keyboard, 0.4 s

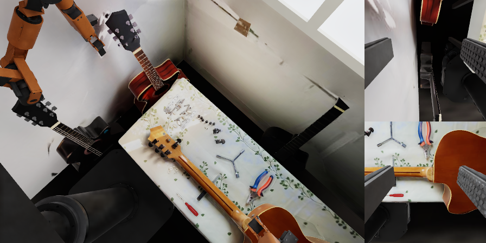R 230 668 -142, 16 97 19, 71 2 -71, 72. L -306 711 446, 1 100 1, 71 0 -70, 72. Camera 979, 0 97 24, 100 0 0

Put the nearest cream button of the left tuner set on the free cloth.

L> d38 f30 s13 e10
